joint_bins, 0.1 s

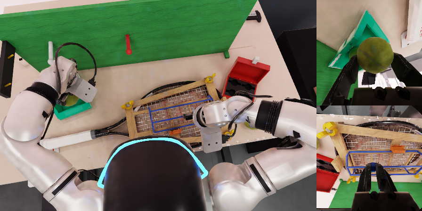R joints -129 -87 125 -42 -17 -26 53, 191 -142 107, 17 2 -99, -10 100 0, 10. L joints -111 60 -124 22 -12 -3 -73, 320 263 100, -2 33 -94, -90 40 16, 59. Camera 59 -4 692, 31 -4 -95, -11 -99 0

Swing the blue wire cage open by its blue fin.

128 128 128 128 128 127 127 2 128 128 128 128 128 128 128 150
